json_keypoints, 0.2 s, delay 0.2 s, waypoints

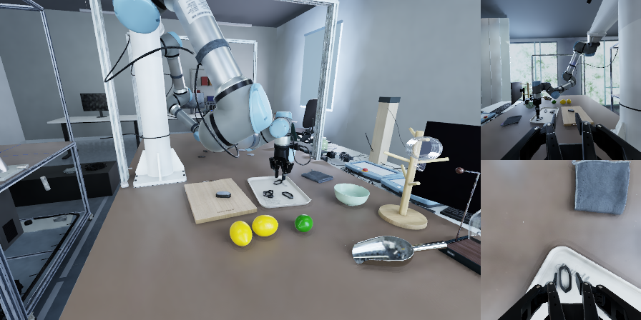R 569 -296 32, 0 0 -100, 38 -93 0, 42. L 349 177 280, -1 -100 0, -100 1 0, 46. Camera 49 -1247 464, 29 91 -31, 95 -31 0
{"right": {"points": [569.5, -295.1, 152.4, 557.6, -266.7, 32.3, 581.1, -324.5, 32.6]}, "left": {"points": [350.6, 296.9, 279.6, 316.1, 177.3, 279.9, 381.7, 176.4, 279.6]}}

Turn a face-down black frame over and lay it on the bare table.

{"right": {"points": [568.8, -294.1, 140.4, 557.3, -265.7, 20.3, 581.1, -322.9, 20.5]}, "left": {"points": [350.3, 296.9, 279.1, 315.5, 177.5, 279.2, 381.4, 176.5, 279.0]}}
